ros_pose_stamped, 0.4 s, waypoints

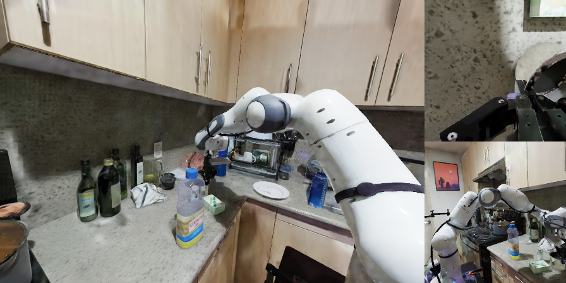R 642 -284 66, 1 8 -100, 30 95 8, 3. Camera 146 380 468, 58 -80 -17, -80 -59 7
pose: {position: {x: 0.6418, y: -0.2839, z: 0.0656}, orientation: {x: -0.152, y: -0.988, z: -0.038, w: 0.000}}
gripper: {position: 0.0034}

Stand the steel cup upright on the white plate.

pose: {position: {x: 0.6394, y: -0.2793, z: 0.1240}, orientation: {x: -0.149, y: -0.988, z: -0.047, w: -0.003}}
gripper: {position: 0.0000}
